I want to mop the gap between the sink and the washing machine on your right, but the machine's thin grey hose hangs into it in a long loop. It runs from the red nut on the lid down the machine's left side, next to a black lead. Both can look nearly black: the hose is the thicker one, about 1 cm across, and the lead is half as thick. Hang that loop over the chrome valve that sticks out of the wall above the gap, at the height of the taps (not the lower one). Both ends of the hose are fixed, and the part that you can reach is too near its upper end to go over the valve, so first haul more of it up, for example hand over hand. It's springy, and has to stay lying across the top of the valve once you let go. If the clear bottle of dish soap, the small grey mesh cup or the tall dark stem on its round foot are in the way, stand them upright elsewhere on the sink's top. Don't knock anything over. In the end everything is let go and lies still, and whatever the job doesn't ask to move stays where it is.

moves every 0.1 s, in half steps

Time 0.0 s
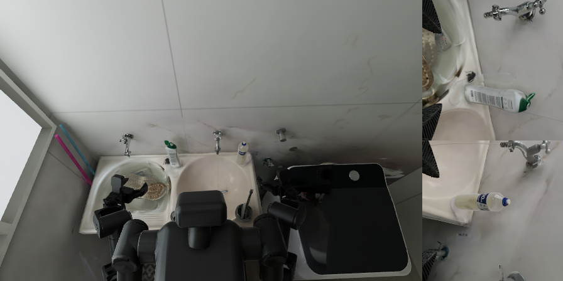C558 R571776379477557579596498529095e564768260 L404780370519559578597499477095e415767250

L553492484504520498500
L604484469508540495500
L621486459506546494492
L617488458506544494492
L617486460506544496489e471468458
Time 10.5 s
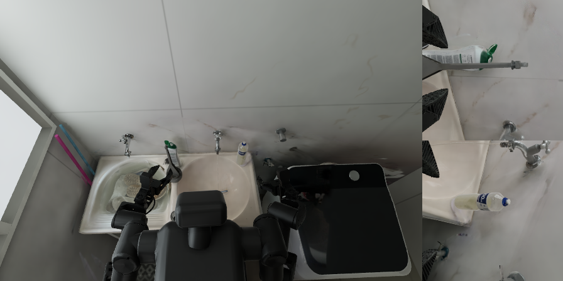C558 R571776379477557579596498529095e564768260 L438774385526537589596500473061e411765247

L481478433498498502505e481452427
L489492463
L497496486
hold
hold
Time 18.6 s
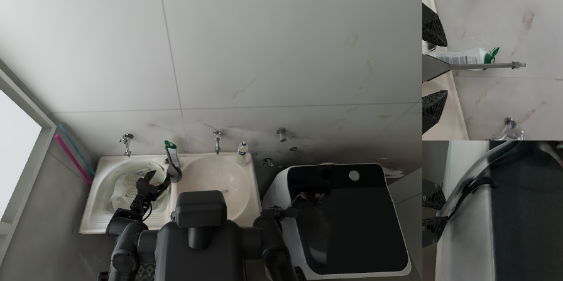C558 R607849343548584524507523403010e575760248 L435771377525538589596500473066e409759238

R466400528519480485491
R473392540529486482491
R481398541537500485491
R487400545545508489491
R495402542547512489491e477502490
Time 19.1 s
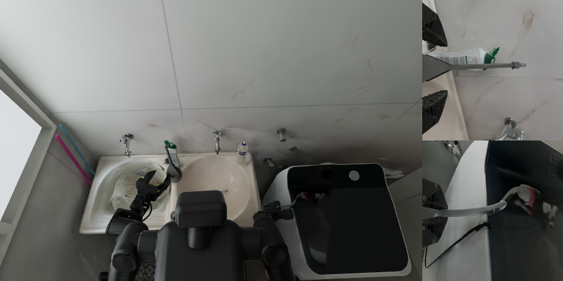C558 R598827349555570545518543411009e571756239 L435771377525538589596500473066e409759238

R499404540547514489491e486506501
R503410544549510491491
R507416542550510492491
R512426533548512495491
R510436529548512497491e506514524
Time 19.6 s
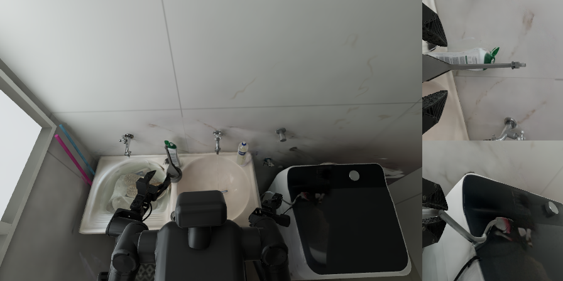C558 R598808357564543563511577437010e563758239 L435771377525538589596500473066e409759238

R512444527546510501491e522514533
R509442537546504499491
R512440533548506499491
R512444529548506501491e508516531
R512442529548506501492e510516533
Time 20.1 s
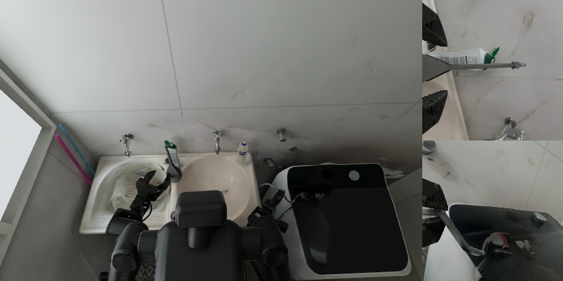C558 R600801361568522570505594467009e565761244 L435771377525538589596500473066e409759238

R511436537550506496492
R512434533550506498492
R512434533550506500492e484516527
R512444523534504498492e500512522
R503452520516500493492
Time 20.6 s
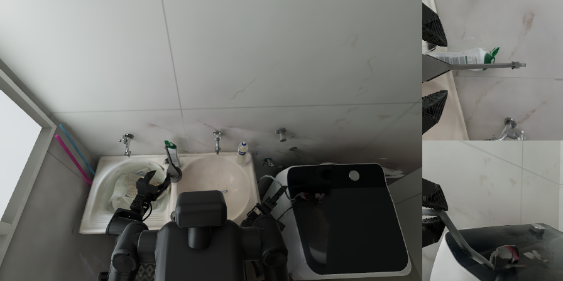C558 R602794366572500570500600499009e561764249 L435771377525538589596500473066e409759238

R501458514509500491492
R501460516510500493492
R499460516510498493492
R499460514510498493492
R499464512508498495492
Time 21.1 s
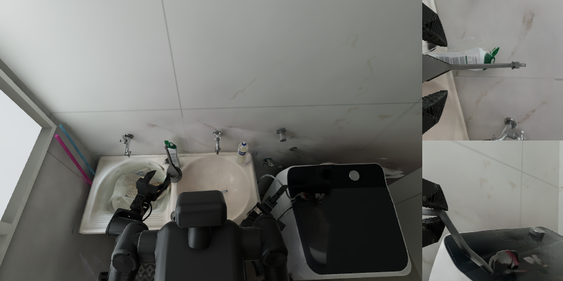C558 R603792367572498570502600501009e561765250 L435771377525538589596500473066e409759238

R499474510506498496492
R499482508
R499482508
R497482508
R497482508
R497482508
R496482506
R496482506
R496484506
R496484506
R496484506
R496484506
R497478508504500498514
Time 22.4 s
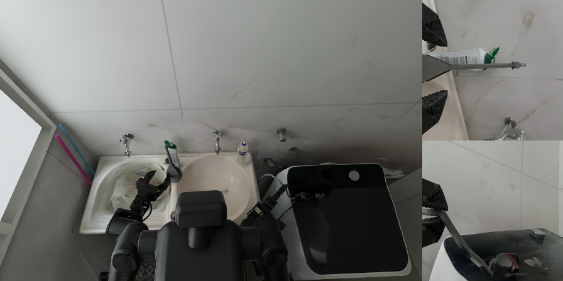C558 R603791367572498569502600501010e562765250 L435771377525538589596500473066e409759238

R497474510504500498508
R494446525509500507510e530502522
R494424534511500515500e536504534
R490400551511498511500
R495402544506500506500
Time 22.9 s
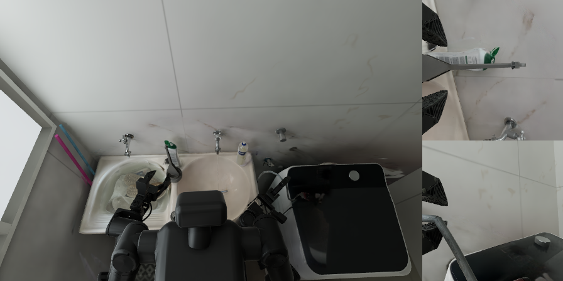C558 R602778372573499568496600505024e567766256 L435771377525538589596500473066e409759238

R493416543
R491402547e489516541
R490384551512498495514e464520537
R505412536510506501500
R499414538514506497495
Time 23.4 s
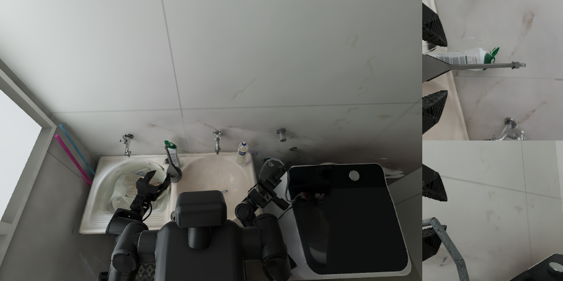C558 R601752383574494568497599511037e566769269 L435771377525538589596500473066e409759238

R501428538514506499488
R497430540512506499489
R497416540514506499493
R495404542514502497495
R497406542508502499495
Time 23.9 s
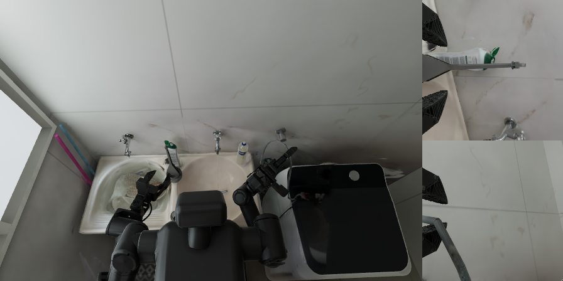C558 R600733391576486563500598521029e560772283 L435771377525538589596500473066e409759238

R497420540e510490580
R495414542e522484585
R498454530
R499488514500498500507
R498506506
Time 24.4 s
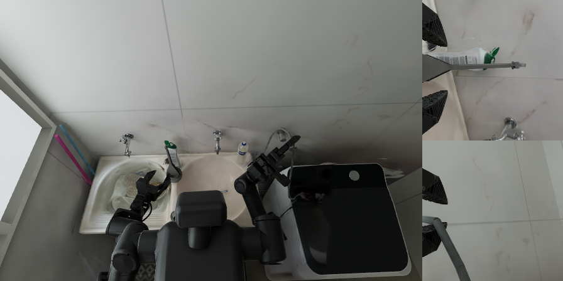C558 R600718397577486562500597523028e562770297 L435771377525538589596500473066e409759238

R496506506
R496506506
R496506506
R500514504
R500516504
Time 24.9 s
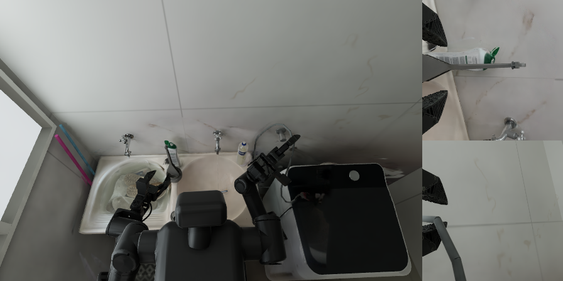C558 R600717398576484563501597523027e562770297 L435771377525538589596500473066e409759238

R500514502
R500510502
R500506502
R500504500
hold
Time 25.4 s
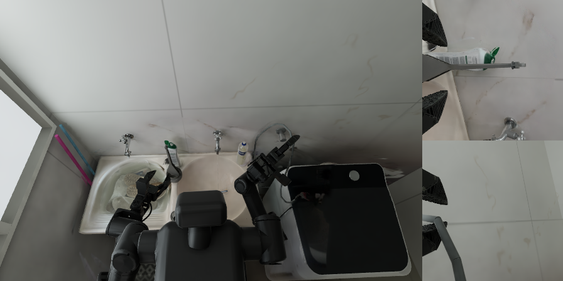C558 R600718398576486563500597522027e562770297 L435771377525538589596500473066e409759238

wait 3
R500500500500500500490
hold
R500500500500500500476
R500500500500500500480
R500498500500500500487
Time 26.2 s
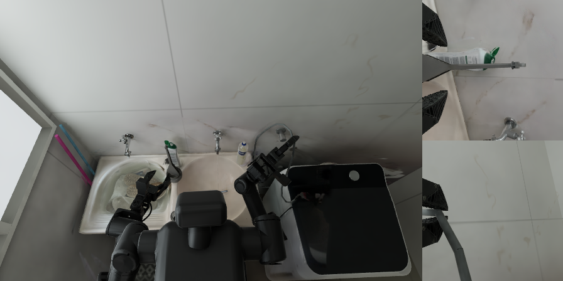C558 R600719398576486563500598522009e563770296 L435771377525538589596500473066e409759238

R500498500500500500492
R500498500500500500492
R500498500502500500492
R525518520495484508492
R547538543487470515492
R561534540489468511492
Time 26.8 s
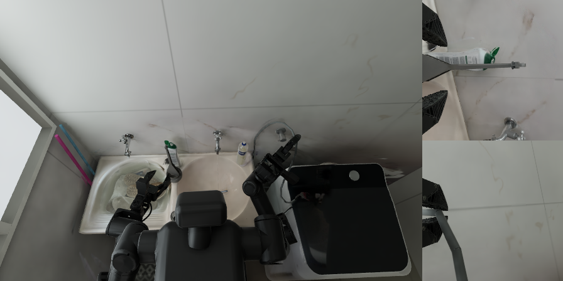C558 R604724403569495572490598517009e572767294 L435771377525538589596500473066e409759238

R557534540489468511492
R557536536487468513492
R559536534487470513492
R558546526487472517492
R556556522487476521492
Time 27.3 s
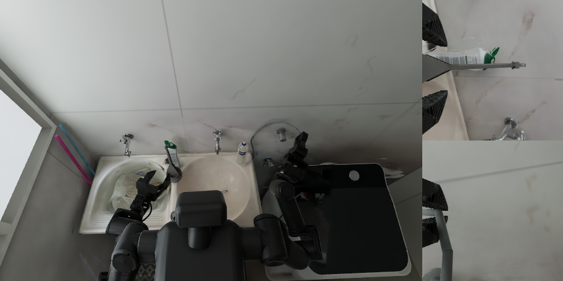C558 R616736416539514591470595498009e593757281 L435771377525538589596500473066e409759238

R551566514488480525492
R543572511488482529492
R537578507488484533492
R532582506488486533492
R529586508488488535492
